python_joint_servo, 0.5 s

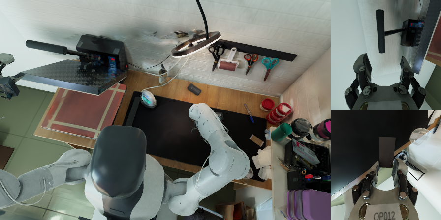R joints 63 -69 -75 -109 54 57 73, 311 -342 124, -25 -42 -87, -33 -81 49, 36. L joints 52 67 -47 -84 53 -30 67, 269 486 605, 92 -31 -23, -25 -1 -97, 83. Camera -55 -176 1234, 41 11 -91, 25 -97 0
right.servo_j([1.093, -1.196, -1.312, -1.902, 0.940, 0.997, 1.275])
right.gripper.move(0.036)
left.servo_j([0.907, 1.166, -0.817, -1.468, 0.926, -0.519, 1.163])
left.gripper.move(0.083)

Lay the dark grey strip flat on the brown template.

right.servo_j([1.128, -1.089, -1.623, -1.815, 1.495, 0.990, 0.528])
right.gripper.move(0.031)
left.gripper.move(0.084)
